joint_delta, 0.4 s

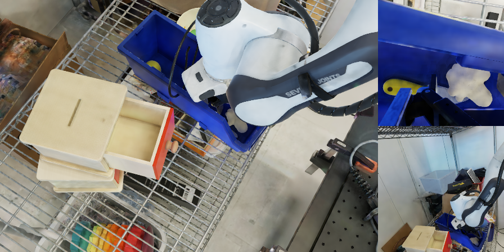R joints -27 47 22 -105 -31 135 -87, 574 -69 34, -19 -7 -98, -96 -21 20, 78. Camera 453 290 823, 23 -32 -92, -81 -58 0

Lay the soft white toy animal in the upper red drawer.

R491494503488504510487446
